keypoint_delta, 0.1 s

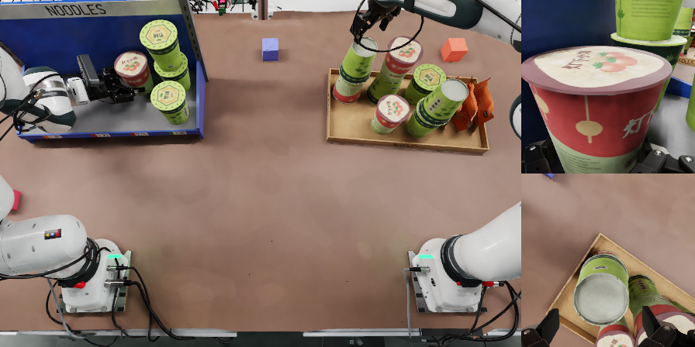R 309 755 707, 0 100 0, 86 0 51, 90. L -427 932 690, 84 32 43, 46 -2 -89, 80. Camera 1034, -1 94 35, 100 1 0

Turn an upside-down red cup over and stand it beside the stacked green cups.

R500500498 L500500500481501536518499465
